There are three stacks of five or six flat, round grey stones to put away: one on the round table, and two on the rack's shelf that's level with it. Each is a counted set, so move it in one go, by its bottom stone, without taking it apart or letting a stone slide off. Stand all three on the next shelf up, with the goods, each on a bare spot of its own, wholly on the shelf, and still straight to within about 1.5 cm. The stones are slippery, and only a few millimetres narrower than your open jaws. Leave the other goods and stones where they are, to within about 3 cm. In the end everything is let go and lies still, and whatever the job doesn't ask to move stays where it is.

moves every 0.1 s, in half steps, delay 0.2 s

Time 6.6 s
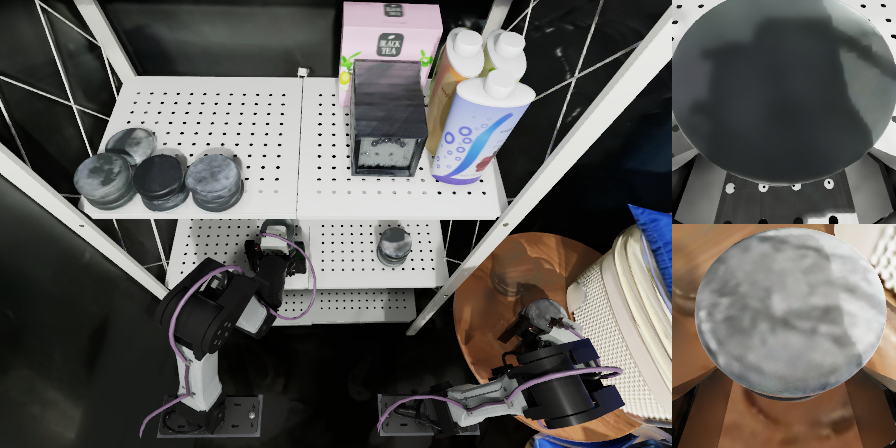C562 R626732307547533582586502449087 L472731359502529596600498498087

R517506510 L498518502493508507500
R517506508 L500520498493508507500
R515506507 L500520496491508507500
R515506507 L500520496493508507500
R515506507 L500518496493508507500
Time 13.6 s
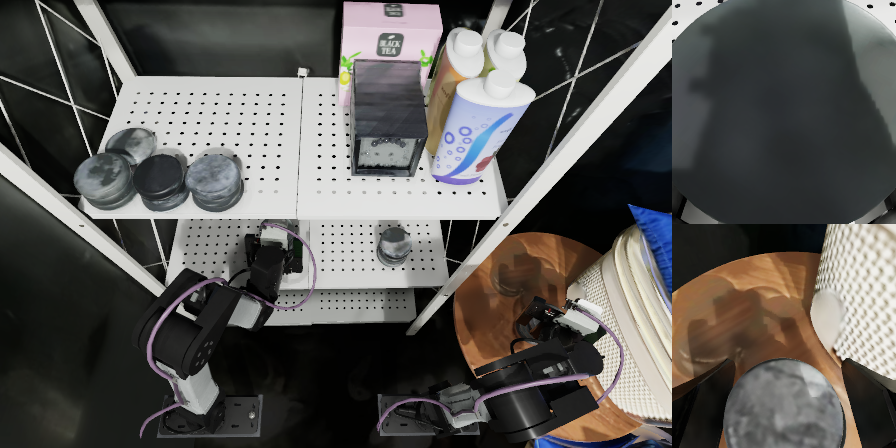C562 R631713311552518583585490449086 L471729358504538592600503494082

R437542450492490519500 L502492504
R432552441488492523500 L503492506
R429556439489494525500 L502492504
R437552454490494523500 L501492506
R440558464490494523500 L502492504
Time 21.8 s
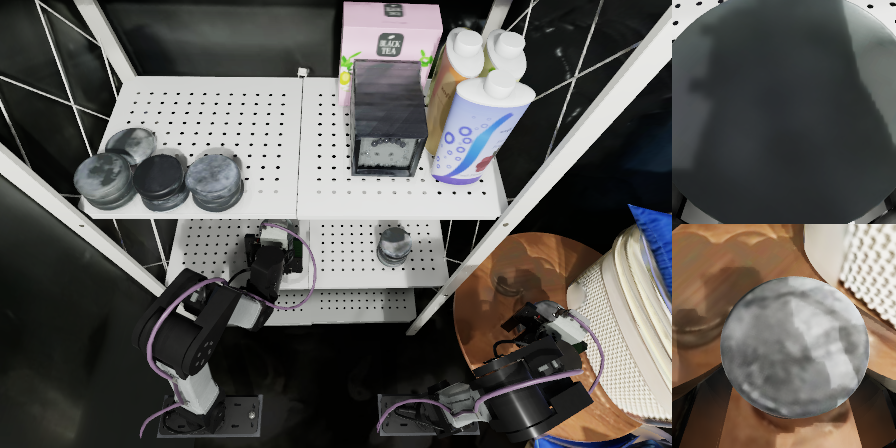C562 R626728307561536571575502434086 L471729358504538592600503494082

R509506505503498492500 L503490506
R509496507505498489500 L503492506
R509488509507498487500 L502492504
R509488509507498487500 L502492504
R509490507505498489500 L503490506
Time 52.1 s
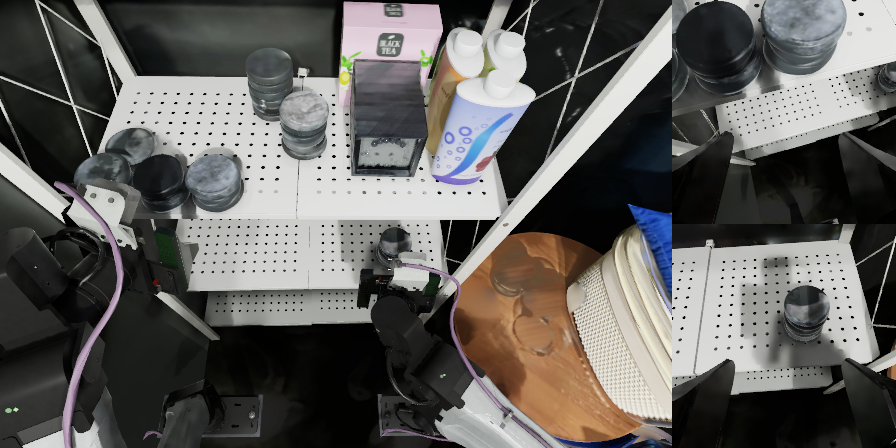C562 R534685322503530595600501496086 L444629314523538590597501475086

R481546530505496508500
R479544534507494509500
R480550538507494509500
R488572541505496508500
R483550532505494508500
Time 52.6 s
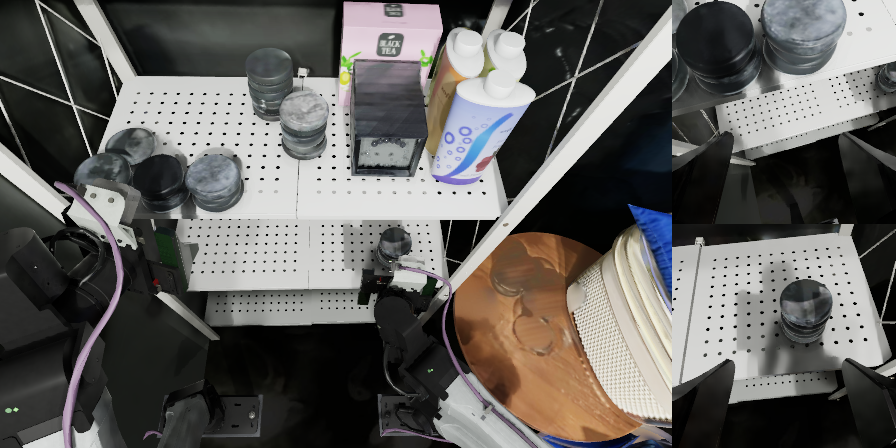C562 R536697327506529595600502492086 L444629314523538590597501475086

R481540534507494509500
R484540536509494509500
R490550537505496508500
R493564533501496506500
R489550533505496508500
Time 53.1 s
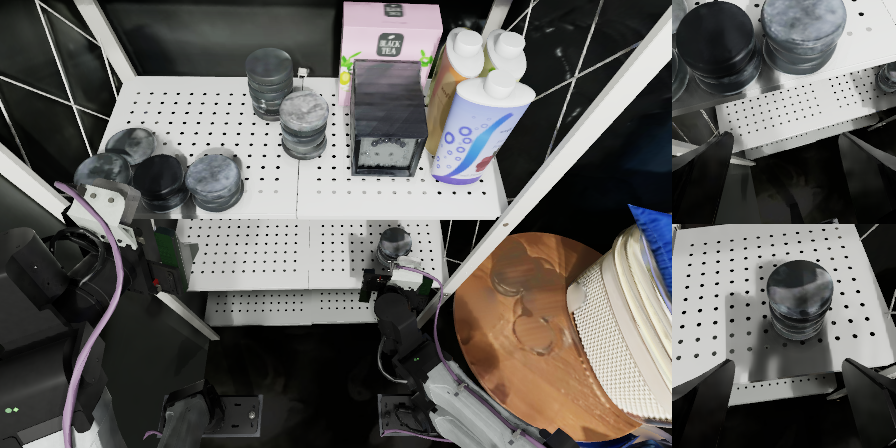C562 R539713331510534594599499489086 L444629314523538590597501475086

R487536533509496511500
R483518528511494511500
R484512524511494509500
R486510520509494507500
R489520513503494506500
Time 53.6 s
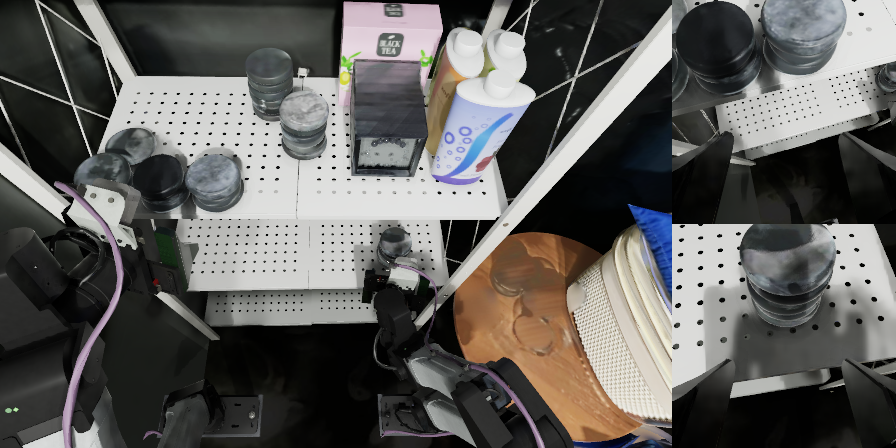C562 R541723334512536592599498487086 L444629314523538590597501475086

R491522509500494504500
R489520507500494504500
R490522503498494504500
R490522503498494502500
R492524503
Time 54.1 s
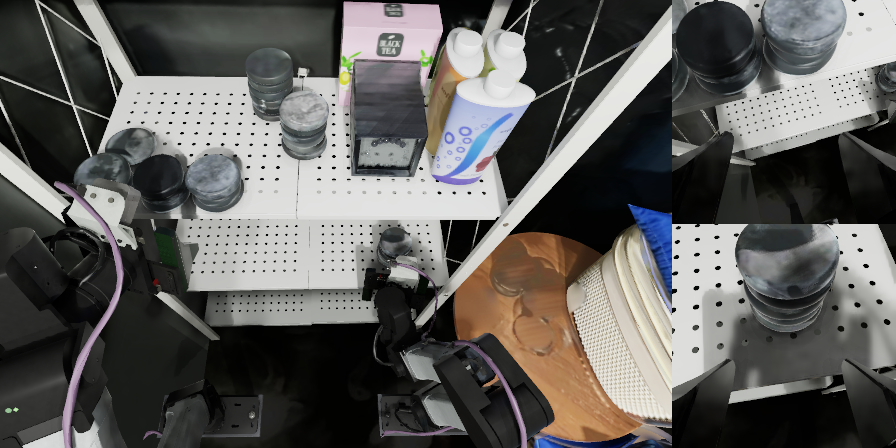C562 R542726336513536592599498487086 L444629314523538590597501475086

R490524501
R490516501
R488508503500496504500
R488506503500496504500
R488508501
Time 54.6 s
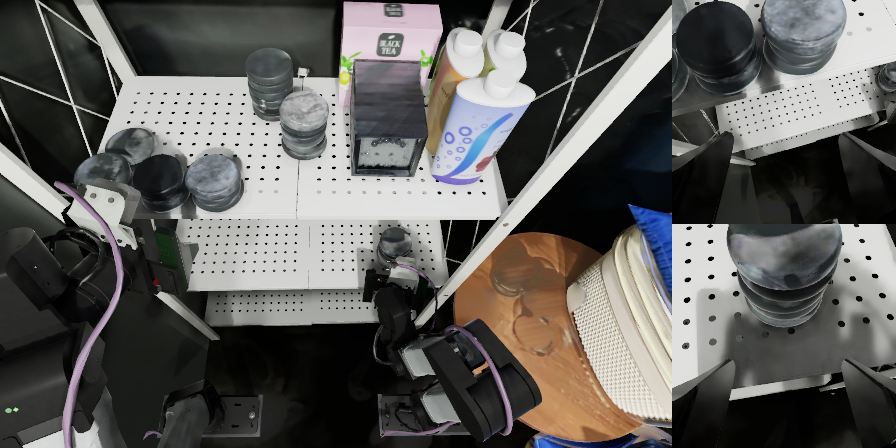C562 R542729336513538592599497487086 L444629314523538590597501475086

R488508501
R488506503
R490504503
R492500503
R494498503
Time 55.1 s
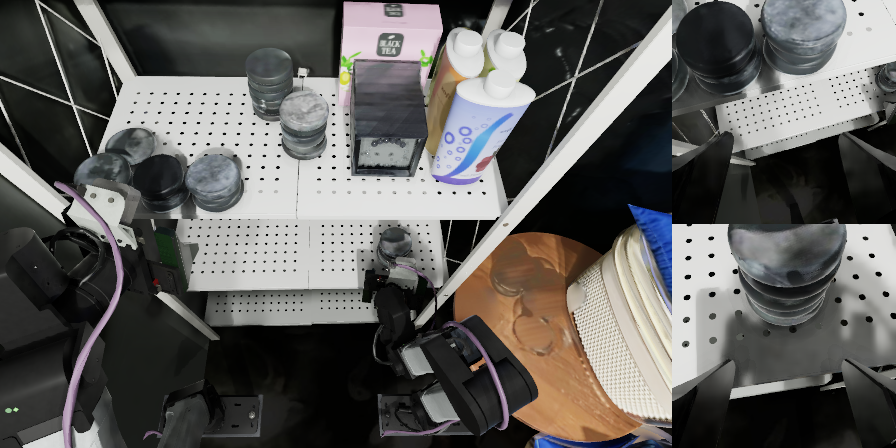C562 R542730336512538592599497488086 L444629314523538590597501475086

R496498500
hold
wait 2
R500502522506498503500
R499502546513496505500
R502508560512496503500
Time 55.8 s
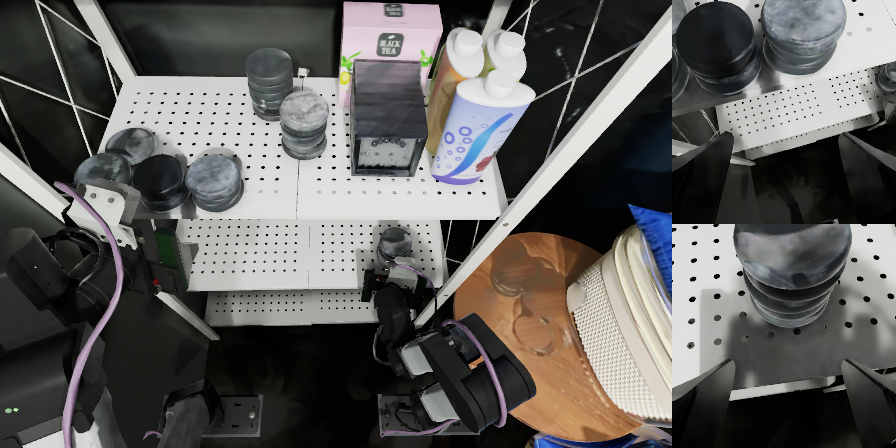C562 R541730336511538592599499489086 L444629314523538590597501475086

R501498570516496500500
R499488572516496500500
R500494562512494497500
R501496544506494495500
R502498536504494496500
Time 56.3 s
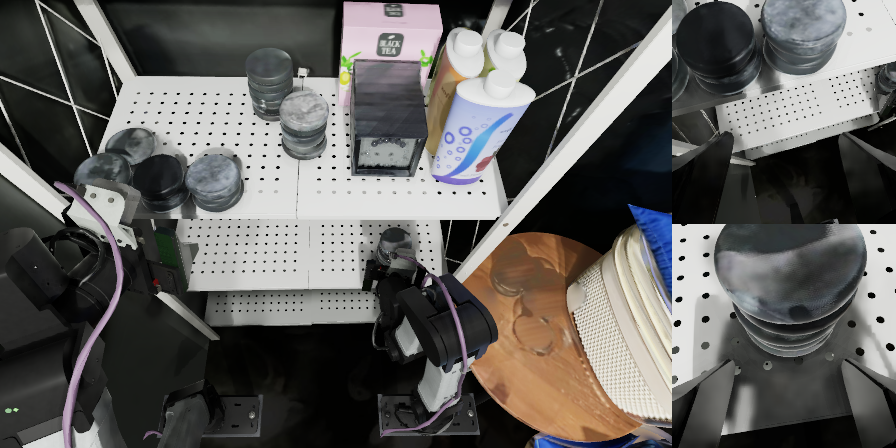C562 R543734346511535593599501488086 L444629314523538590597501475086

R501498530502496496500
R503500530
R505502526
R506504523497498494500
R504504524497498494500
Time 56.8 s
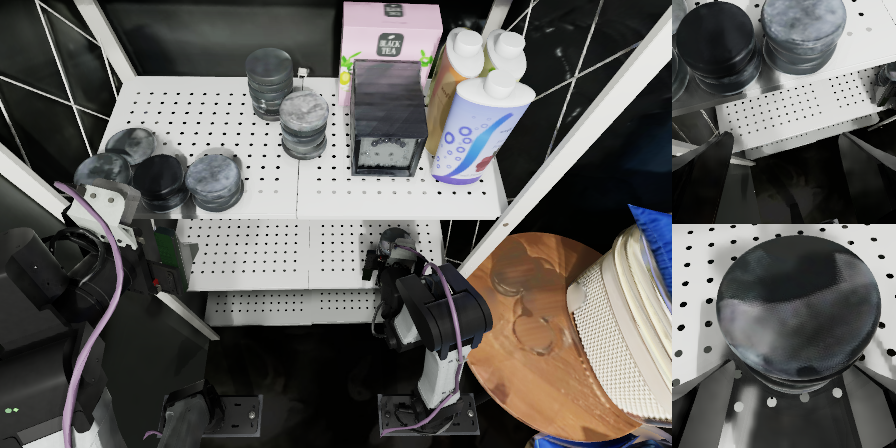C562 R543734352510532594599502489086 L444629314523538590597501475086

R504502524497498494500
R504508520495498494500
R503510514495498494500
R501510508495496494500
R500512504493496495500
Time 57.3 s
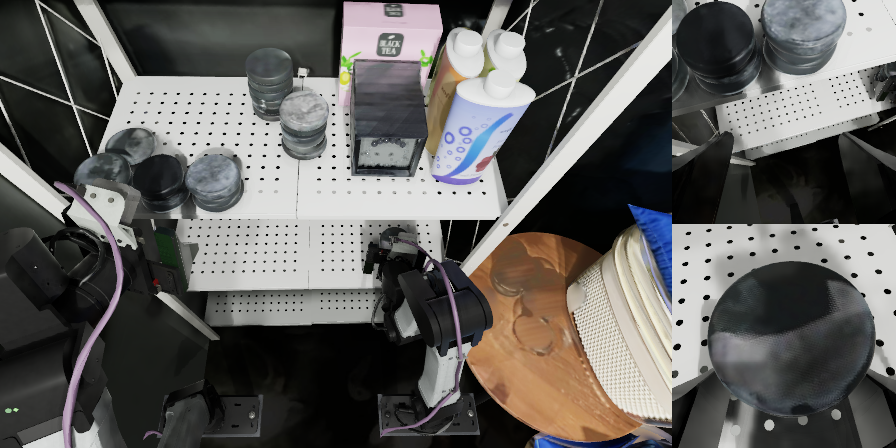C562 R544733356511531594599503488086 L444629314523538590597501475086

R500510504493496495500
R500510504493496495500
R500510502493496495500
R500510502495498494500
R500508500
R500506498
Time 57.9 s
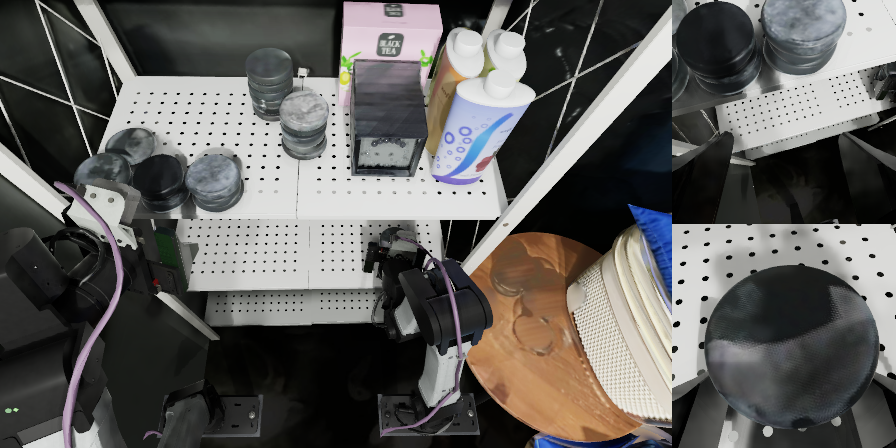C562 R544733357510532594599501489086 L444629314523538590597501475086

R500504498
hold
hold
hold
hold
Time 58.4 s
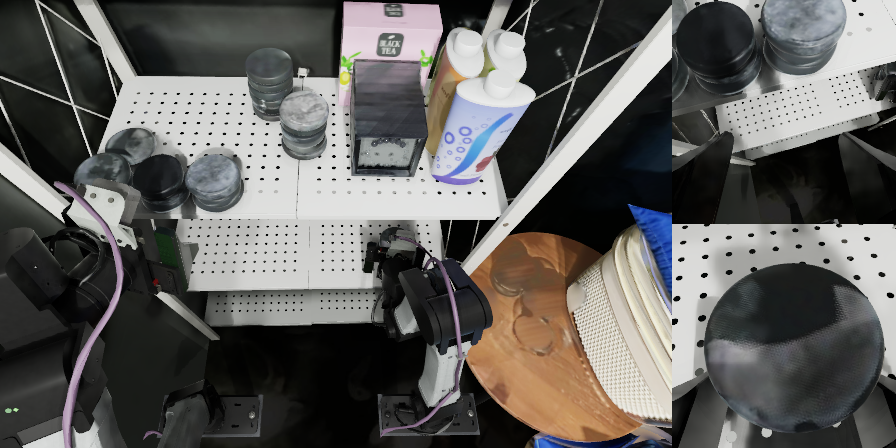C562 R544734357510533594599499489086 L444629314523538590597501475086

hold
hold
R500500500500500500481
R500500500500500500481
R500500500500500502486
R500500500500500502486
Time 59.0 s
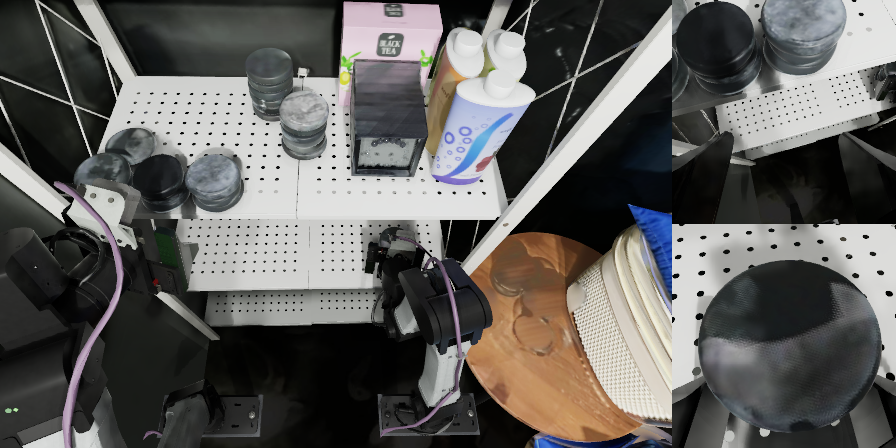C562 R544734357511533594599499489082 L444629314523538590597501475086

R500500500500500502486
R497482508508500503490
R496462517517500506490
R494448521523500508490
R493434525527500509490
R493428525527500507490
R493420525527500507490
R494416521525500507490
R496414519521500506490
R496414517519500506490
R496416517519500506490
R496416522523502506490
R497418526527502507490
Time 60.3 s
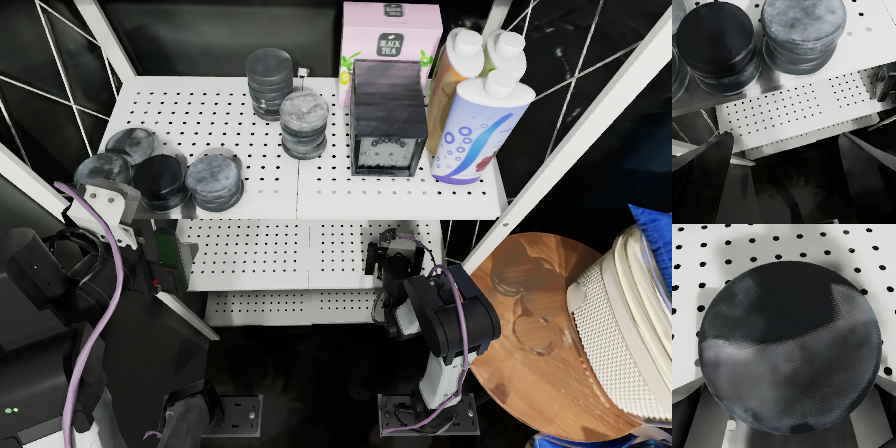C562 R544734355509539592600497491082 L444629314523538590597501475086

R495418531529504507490
R495418533531504509490
R495418533531504509490
R499418532531504509490
R497420532531504509490
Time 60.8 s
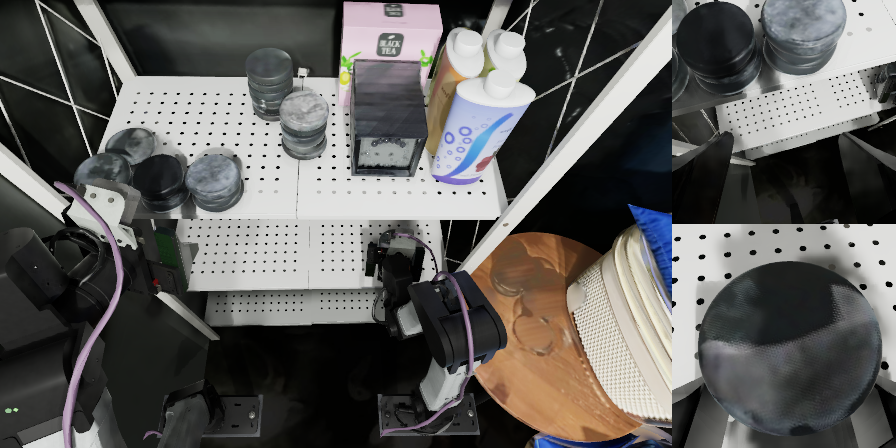C562 R544733354509541591600497491082 L444629314523538590597501475086

R495422533531504509490
R493424533531502509490
R497436530529502507490
R497448528525504505490
R496456524521502506490
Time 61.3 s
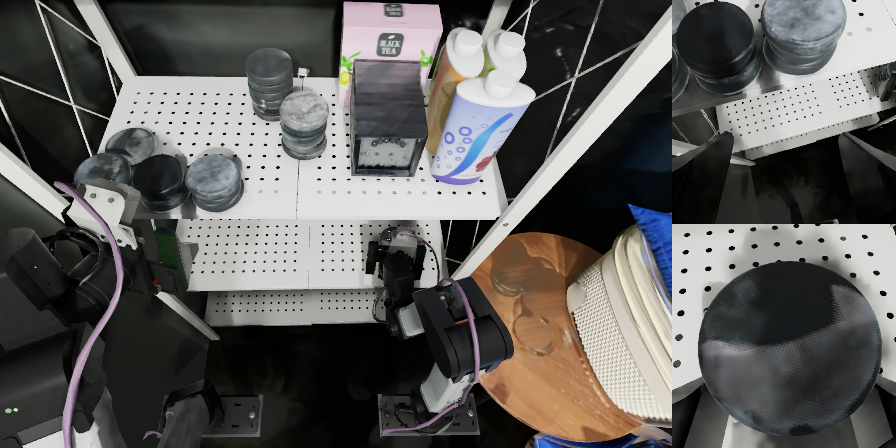C562 R544729355509538592600498491082 L444629314523538590597501475086

R498460522521502504490
R498462522519502504490
R498466518517502504490
R497476514512502503490
R497484510508500501490
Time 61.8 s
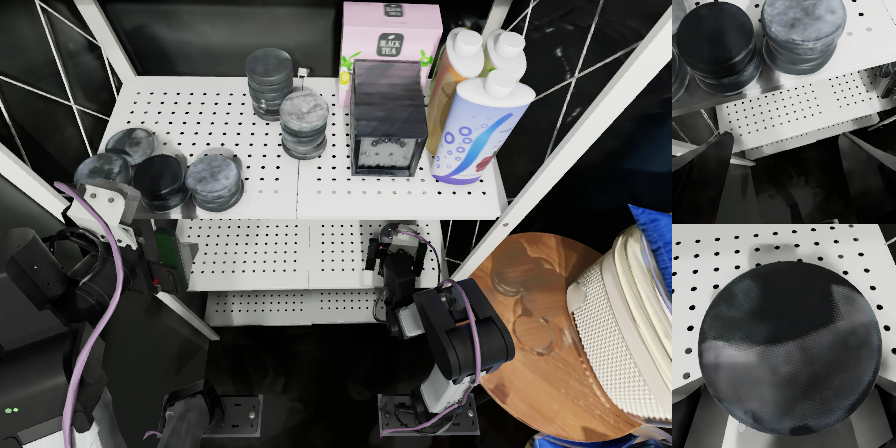C562 R543726357509532594600500490082 L444629314523538590597501475086

R499488508
R499492506
R496494504
R496494504
R499506488492498499490
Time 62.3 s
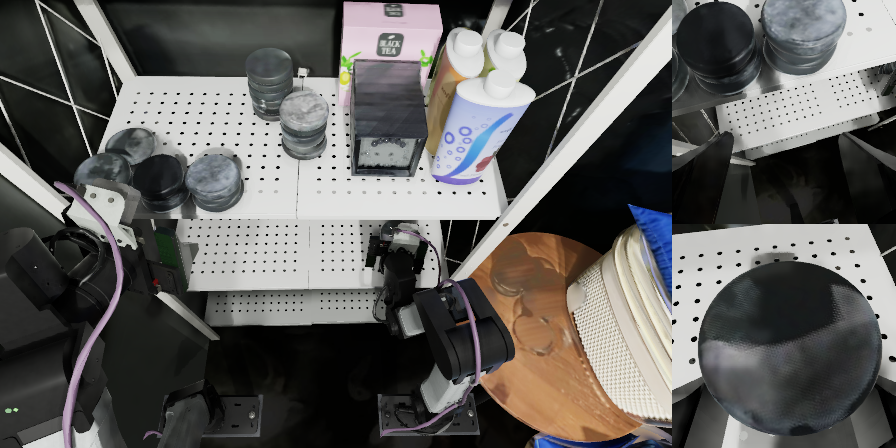C562 R544725358510530595599501490082 L444629314523538590597501475086

R501516472481498496490
R496510444473496493490
R494502418467494491490
R494508426471494493490
R492508404471492491490
R496516384465494488490
R496508364464492486490
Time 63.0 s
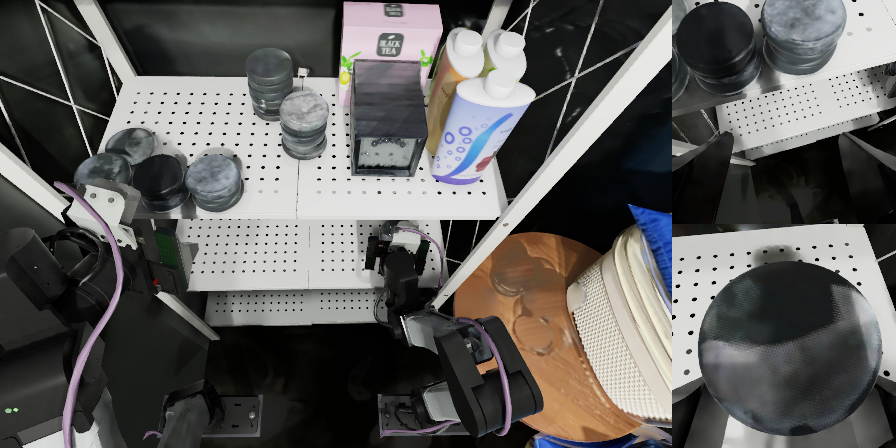C562 R541715352507533594600500493082 L444629314523538590597501475086

R494492366471492487490
R501486375474494487490
R507494377472496483490
R512484382472496479490
R511460390476496478490
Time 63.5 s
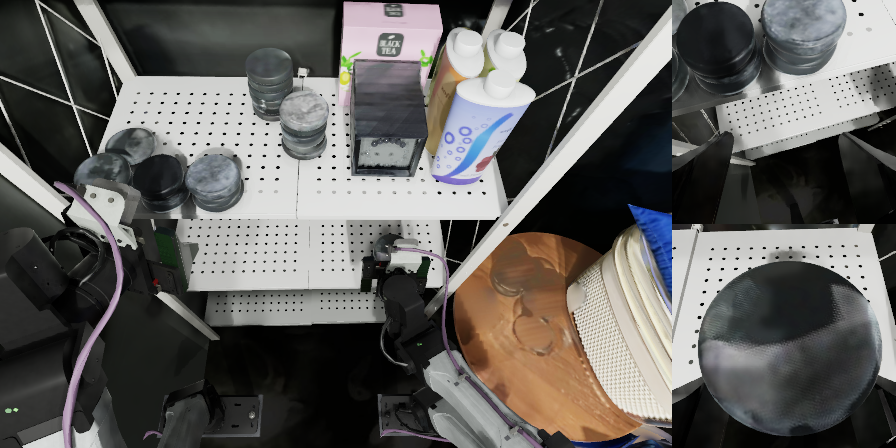C562 R535702332497534594600500503082 L444629314523538590597501475086

R508426405484494484490
R509406415490494485490
R508402425490494485490
R509406431490494481490
R504410443488492477490
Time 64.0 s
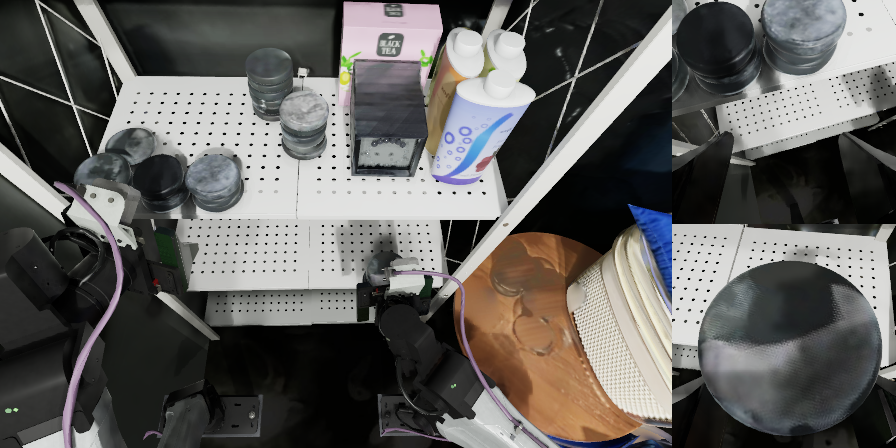C562 R528680315483533593598501518082 L444629314523538590597501475086

R499412456489490475490
R493418473489490473490
R484422482489488471490
R476424496491488473490
R464424506491486475490
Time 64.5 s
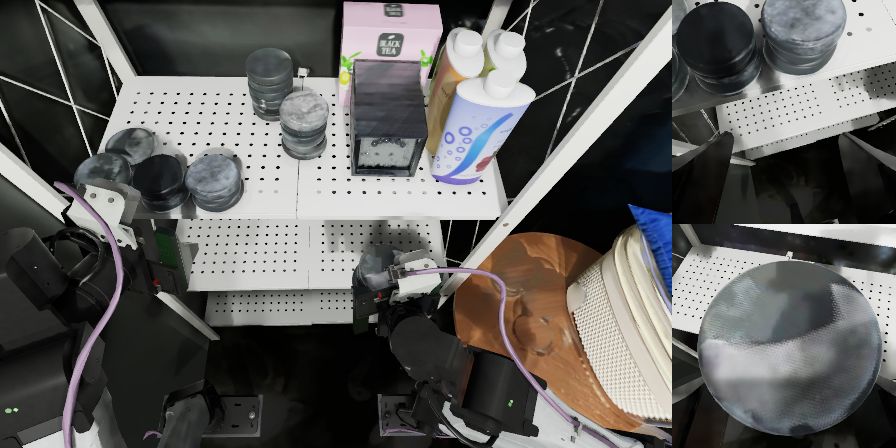C562 R521650307469530590595505531082 L444629314523538590597501475086

R450434523492486477490
R439442534492486479490
R445470548492492479490
R445494552492494479490
R445508554492494479490
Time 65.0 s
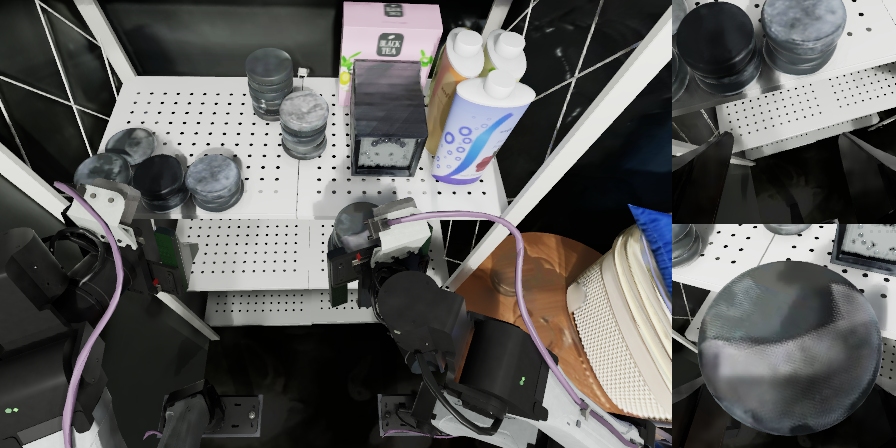C562 R510627313464528589593506535082 L444629314523538590597501475086

R458516539492494481490
R454516545495494486490
R451514551495496488490
R443506568497500492490
R449504555
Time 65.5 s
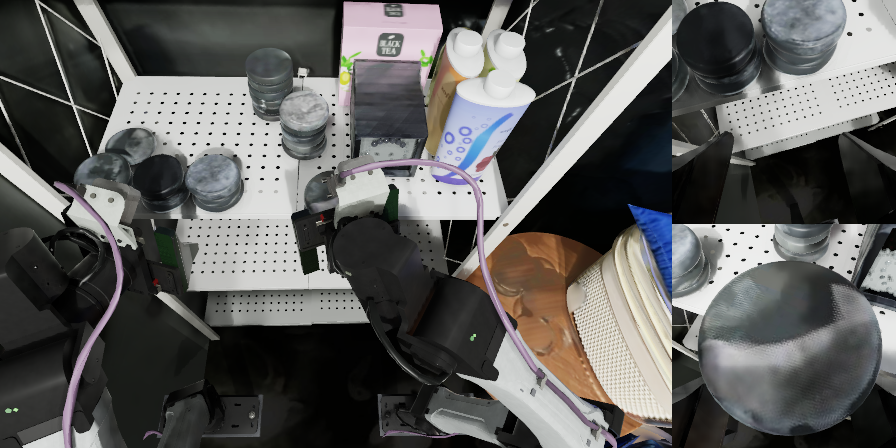C562 R502626322467533588594502535082 L444629314523538590597501475086

R447514556500498496490
R448518558498498496490
R445514568500502496490
R443520572
R448526564
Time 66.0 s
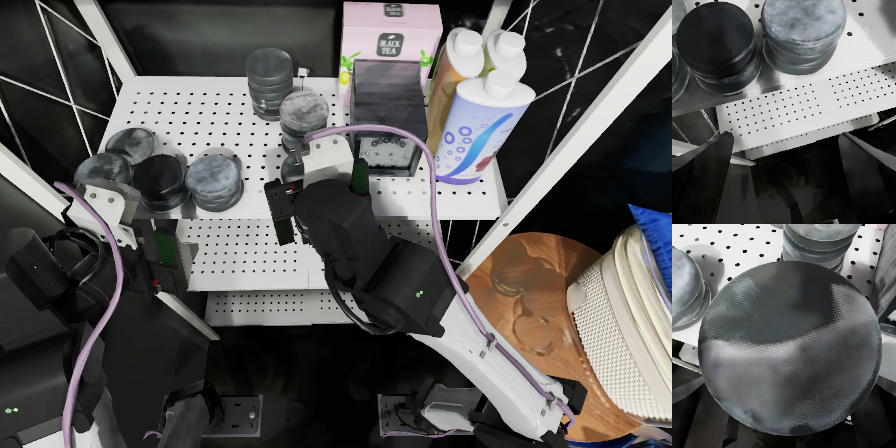C562 R494627333469534589595501533082 L444629314523538590597501475086

R463526548500500496490
R475526533
R482526522500498498490
R488526515
R491538513497498494490
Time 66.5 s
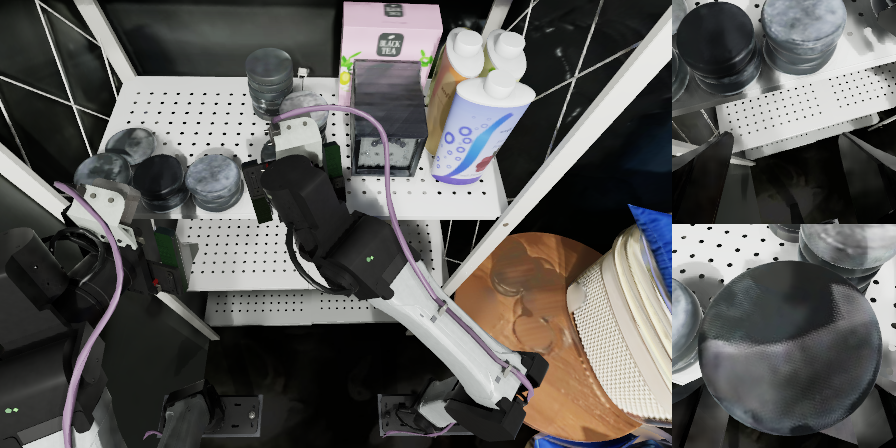C562 R486631342471533590595501531082 L444629314523538590597501475086

R495546509495498492490
R498540504495498492490
R502534504497498494490
R504528502497498494490
R506526499
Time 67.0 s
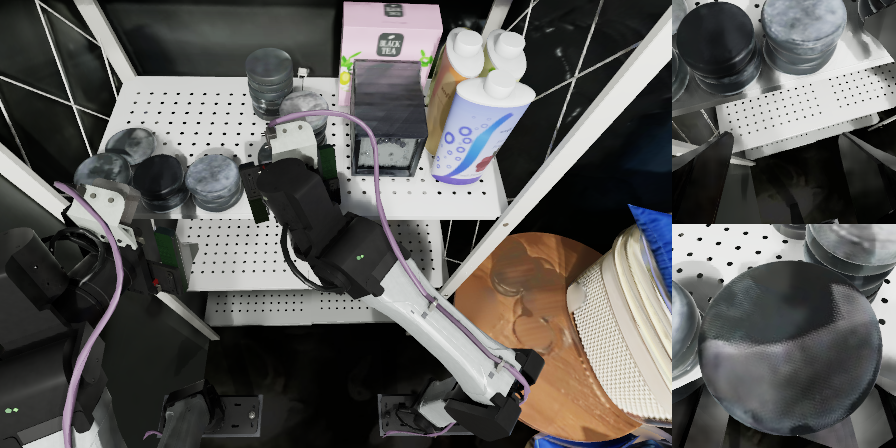C562 R485636344471535589595500530082 L444629314523538590597501475086

R508520497
R510514497
R512506495
R513504493
R513504493
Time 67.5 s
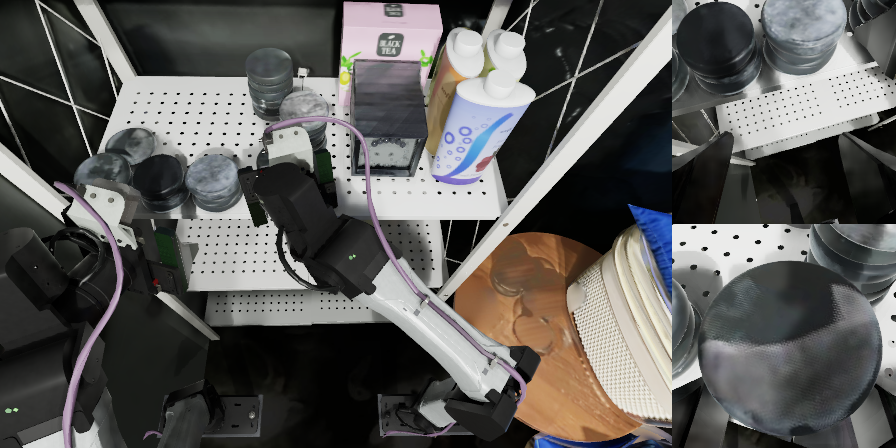C562 R484640345472535589595499530082 L444629314523538590597501475086

R513504493
R513504493
R510504495
R506504495
R502504498
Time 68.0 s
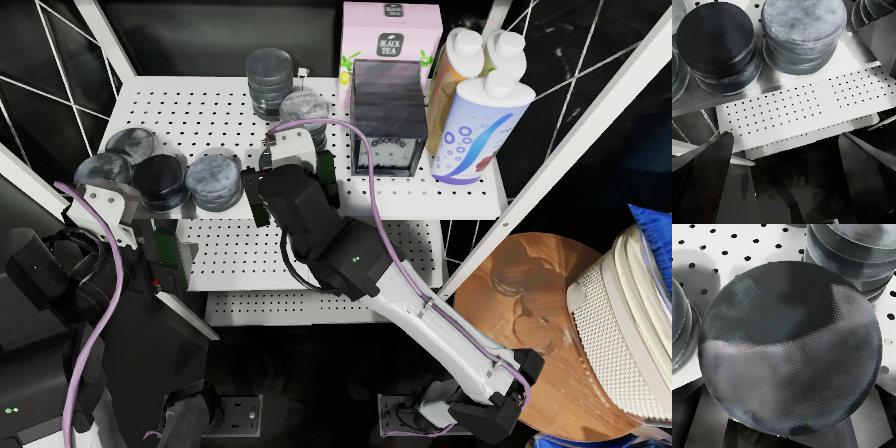C562 R485640344471535589595499531082 L444629314523538590597501475086

R500504498
R502504498
R502504498
R502504498
R506516495493500493490
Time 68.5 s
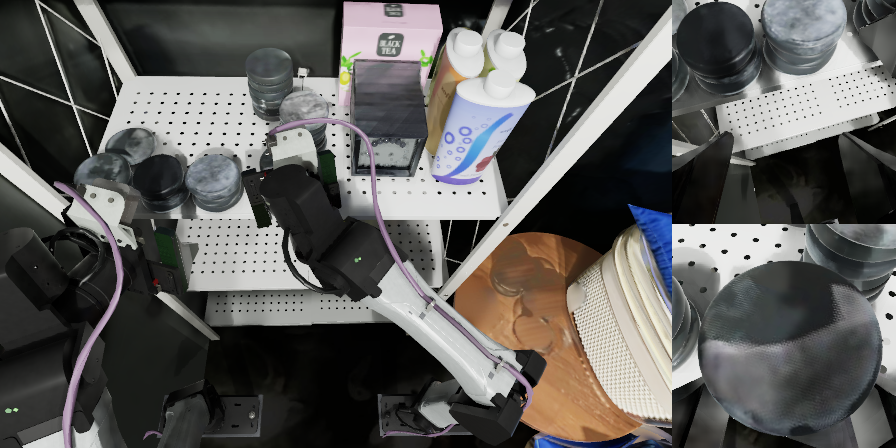C562 R485640344471535589595499532082 L444629314523538590597501475086

R507530491489498489490
R511542489484498486490
R512554485482498480490
R512554485482498480490
R513554487482498480490
R511554487482498482490
R511556489482498482490
R511556489482498482507
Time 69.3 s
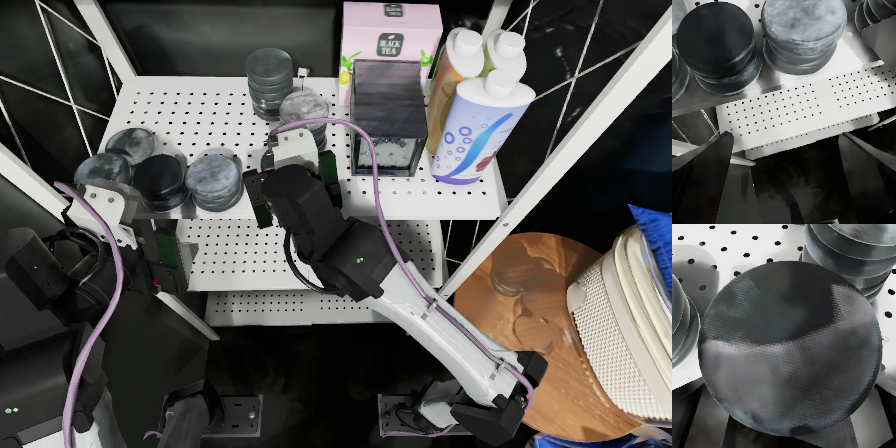C562 R485640344471536589595499532082 L444629314523538590597501475086

R509556489484498482500
R509556489484498480514
R509556489484500480505
R514560482484500480500
R514570478482502478500
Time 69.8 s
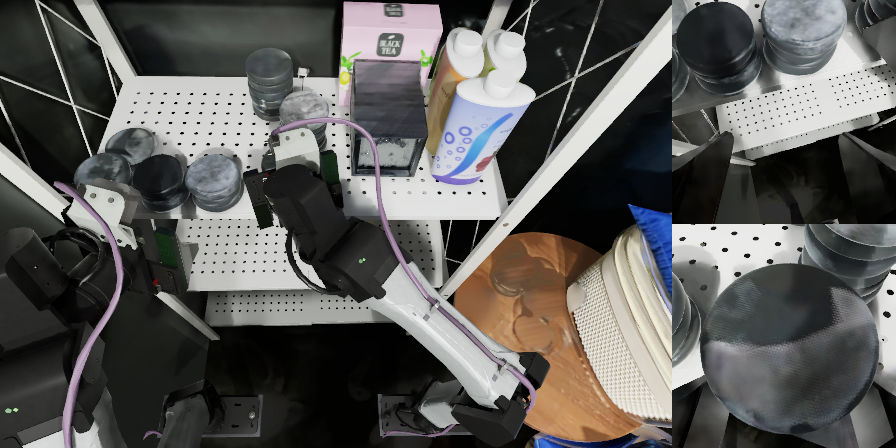C562 R486638343470535589595500532084 L444629314523538590597501475086

R515574470481502476500
R520572462481502476500
R526574455481504474500
R529574449479506474500
R532572436479504474500
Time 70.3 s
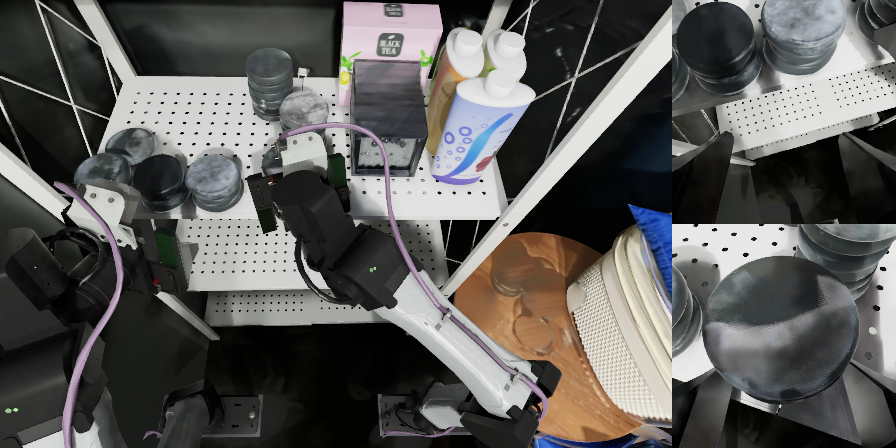C562 R488637340469533589595500532086 L444629314523538590597501475086

R534568424481504474500
R545546415482498478500
R557522412484492482500
R581508425484486484500
R596504438484482484500
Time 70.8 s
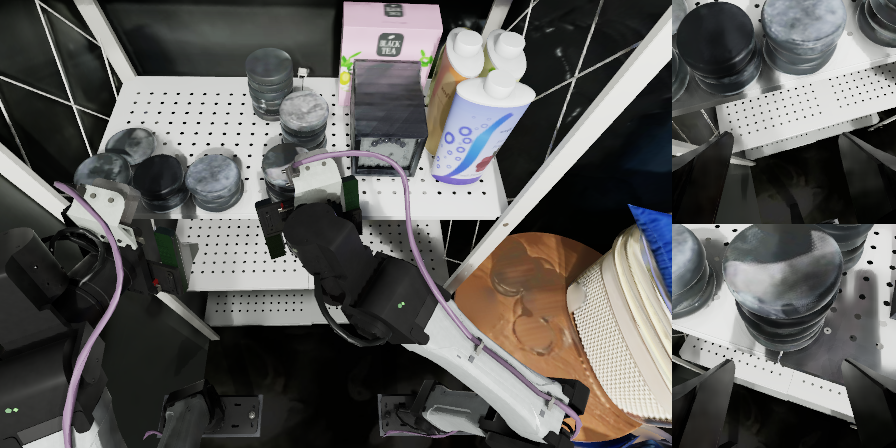C562 R494632327466531589594502535086 L444629314523538590597501475086

R576520456482482480500
R547542471479484474500
R512564481475484470500
R499580488473486469500
R499576490475490470500
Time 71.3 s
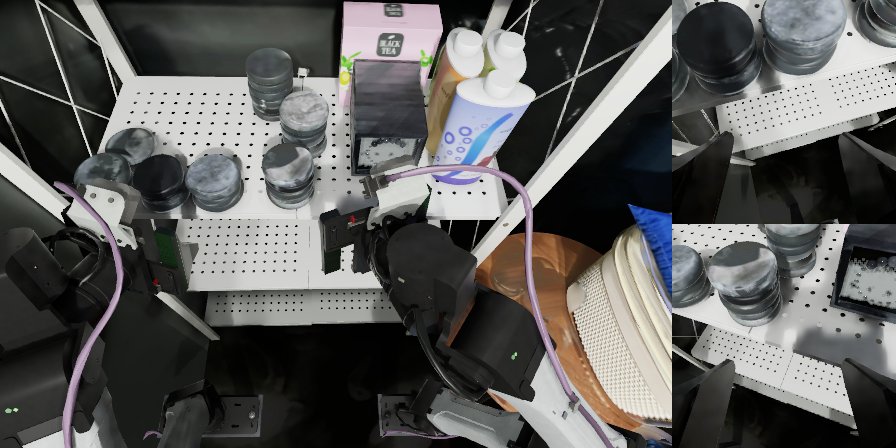C562 R510621319461524589592507538086 L444629314523538590597501475086

R503568492477490472500
R507562489477492474500
R509558489477492476500
R505558487480492478500
R499560490480492478500
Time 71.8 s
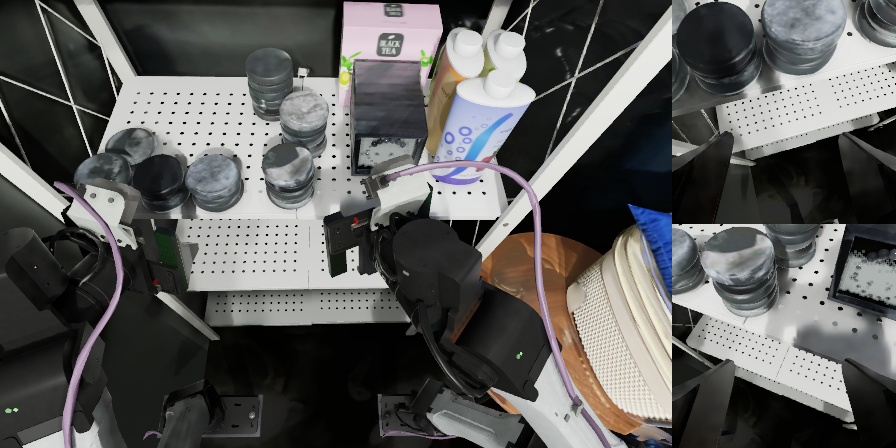C562 R512623319460528587591504540086 L444629314523538590597501475086

R495564490477494476500
R493566493477494476500
R493568495477494476500
R492562497480496478500
R496554496482496482500
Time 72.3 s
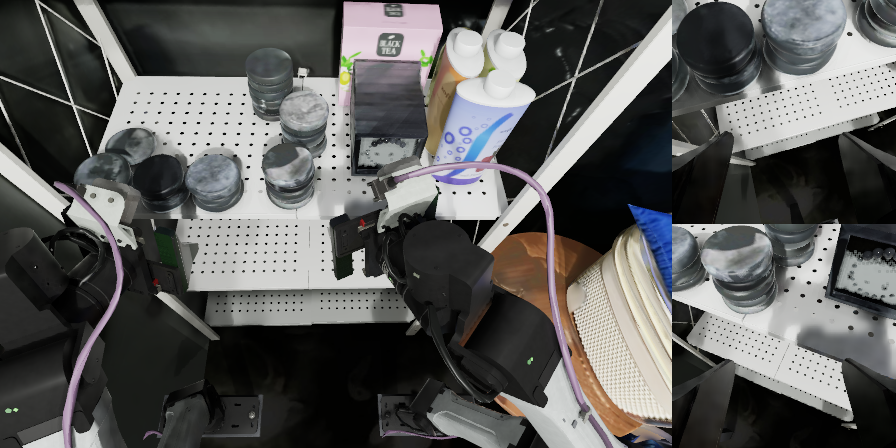C562 R513623318459528587591504542086 L444629314523538590597501475086

R502540496486498485500
R505526493491498491500
R506514495495500494500
R504508500
hold
